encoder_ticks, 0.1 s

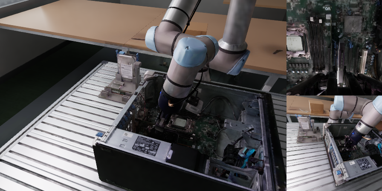R joints 74 -85 126 -136 -103 74, 454 -46 88, 0 -21 -98, 100 0 0, 16. Camera 960 83 604, -76 -28 -59, -35 94 1
2894,1082,3483,505,881,2893,16

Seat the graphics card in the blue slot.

2895,1085,3484,502,881,2893,0
